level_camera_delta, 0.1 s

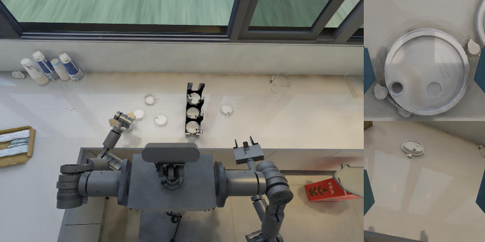R 393 1104 435, 1 39 92, 95 -28 11, 82. L -376 1199 607, -13 93 34, 93 0 36, 82. Camera 1248, 1 89 46, 100 -1 0

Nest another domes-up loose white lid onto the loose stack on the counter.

R500500500 L501496501501500500501
